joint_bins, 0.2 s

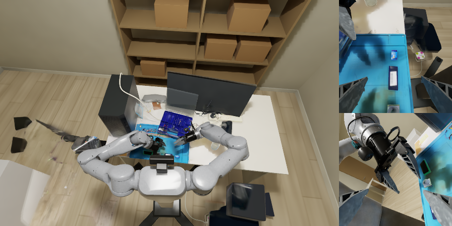R joints -7 -37 -33 -84 93 21 74, 300 -71 152, -37 91 -19, 54 4 -84, 80. L joints 44 -30 -20 -123 -30 36 -43, 261 12 96, -6 -64 -77, -100 9 0, 81. Camera -170 -42 1329, 52 1 -85, 1 -100 -1

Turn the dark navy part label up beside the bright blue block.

128 128 128 128 128 128 128 254 127 131 126 124 127 128 128 254
